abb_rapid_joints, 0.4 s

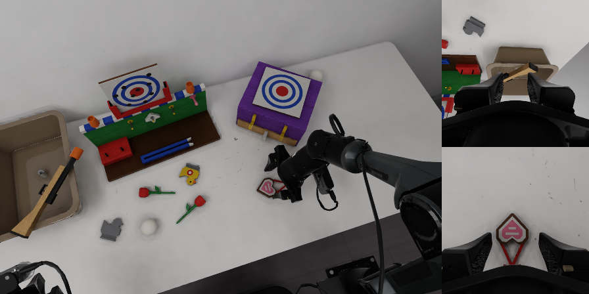R joints 5 104 -47 33 39 72, 285 -203 35, 3 34 -94, 100 -8 1, 70. L joints 12 41 -30 -1 46 1, 199 331 210, 61 13 -78, -17 98 3, 32. Camera 130 -7 767, 37 -11 -92, -30 -96 0
T_ROB_R: MoveAbsJ [4.5,103.5,-47.0,33.3,38.6,71.9], vmax, fine, tool0;
T_ROB_R: g_MoveTo 70.5;
T_ROB_L: MoveAbsJ [12.4,41.3,-30.1,-1.3,45.8,0.9], vmax, fine, tool0;
T_ROB_L: g_MoveTo 31.8;

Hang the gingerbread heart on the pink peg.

T_ROB_R: MoveAbsJ [5.5,106.0,-45.7,35.8,35.6,69.6], vmax, fine, tool0;
T_ROB_R: g_MoveTo 69.5;
T_ROB_L: g_MoveTo 32.4;
